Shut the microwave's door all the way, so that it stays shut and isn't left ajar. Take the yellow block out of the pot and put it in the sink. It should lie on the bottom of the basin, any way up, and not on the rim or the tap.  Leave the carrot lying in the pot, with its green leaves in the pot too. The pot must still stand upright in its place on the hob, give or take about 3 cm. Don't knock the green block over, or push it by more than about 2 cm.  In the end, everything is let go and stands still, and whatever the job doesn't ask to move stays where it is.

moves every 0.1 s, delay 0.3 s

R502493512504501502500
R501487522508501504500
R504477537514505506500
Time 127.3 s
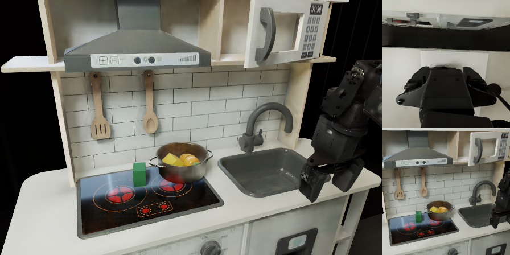C522 R549558335496599513408502460051

R504472547517505508500
R506470551518506508500
R507470552518506508500
R507469552518506508500
R507469553518505508500
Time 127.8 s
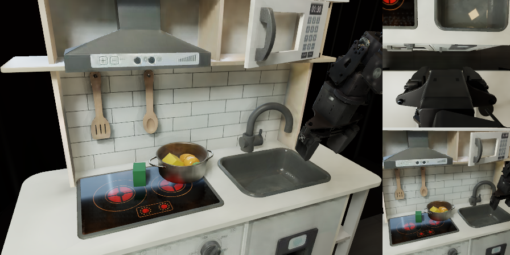C522 R551547351491593535407504464051

R506470553517504508500
R506471553516504508500
R501479549513503506500
R497487546510503505500
R490495538505501504500
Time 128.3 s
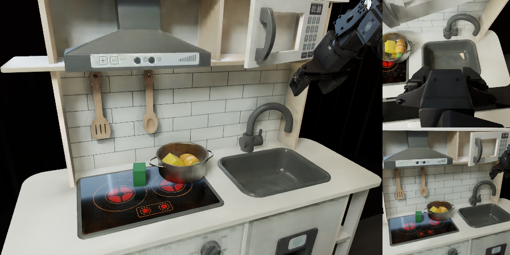C522 R554530378485575565404503474051

R485501533
R481503530499498502500
R481503529
R481504530
R481504529
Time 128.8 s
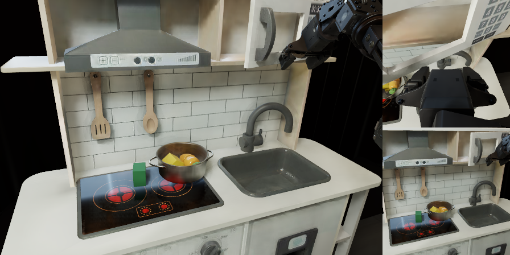C522 R554524398485565575402502479051

R483504524
R485505519
R488503509
R490504504
R490504503
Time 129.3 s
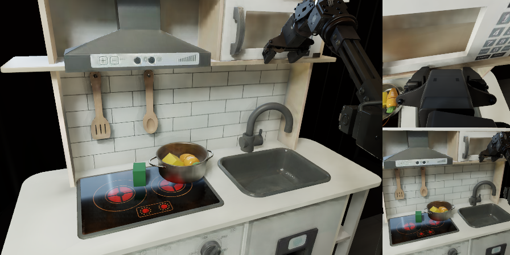C522 R549523412485564575402502479051

R491505503
R490505503
R491504503
R492503502
R493504503
R493503502
R497509488497504505500
R500516475494509508500
R496522463490513510500
R493525457488517512500
R475525468489519512500
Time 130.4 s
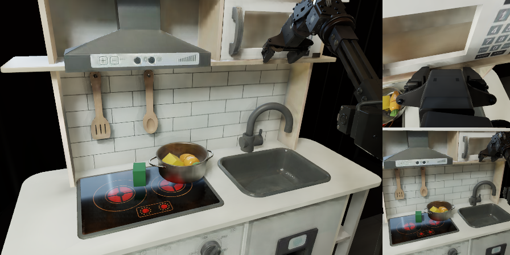C522 R549524410485564575401496484051

R458524480490519512500
R443530489488516513500
R440535493487517513500
R439539494486516512500
R440540493485516512500
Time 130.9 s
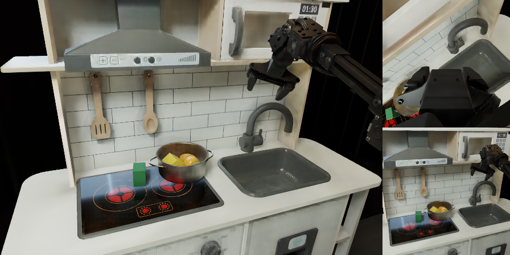C522 R538540398493577563407472525051

R442540496485517512500
R444542499485518512500
R453537502487516511500
R461534503488514509500
R474525503491510507500
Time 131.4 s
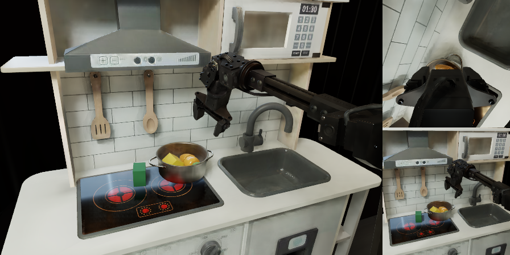C522 R508561397492589545433462564051

R483516502494506505500
R492505500497503503500
R498499499
R500496498
R500495498
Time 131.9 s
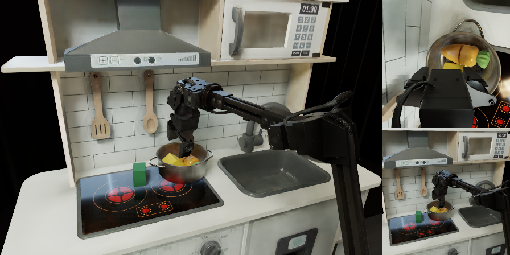C522 R494574399489593534452465581051

R500496498
R500495498
R501496499
R501498499
hold
hold
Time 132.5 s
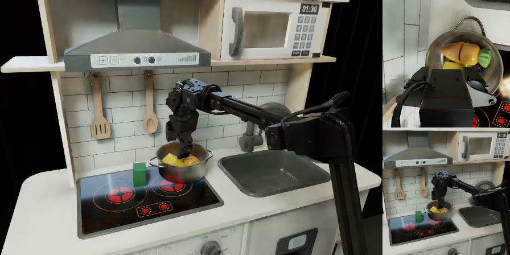C522 R493575399489594533453466581051

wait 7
R499503500496501497500
R500508499492501494500
R498512501490500493500
R498516501487500492500
R498517501489501493500
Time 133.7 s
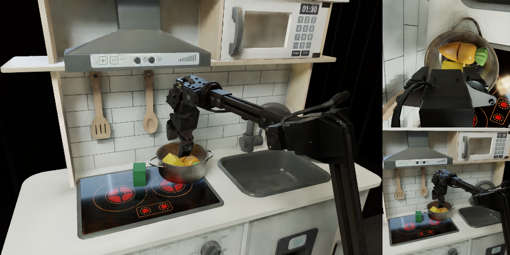C522 R494574398491595530453469583051

R498519501491500493500
R498519501494500495500
R499519501497501498500
R499514501
R499510500
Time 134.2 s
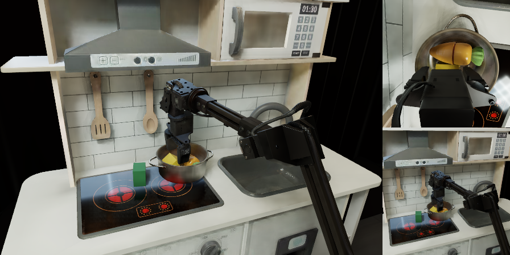C522 R494580398503599513452490587051

R499508500500500499460
R500505501500500499460
R500503502500500500460
R499503501500500500460
R499503501500500500460
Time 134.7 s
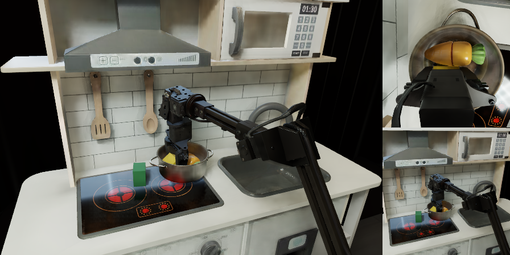C522 R493583398503599511452492587041

R500503501
R499502501
R499502501
R500502500
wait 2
R501489498506500504490
R502479497511500508490
R506465492512500508490
R507456490513501509490
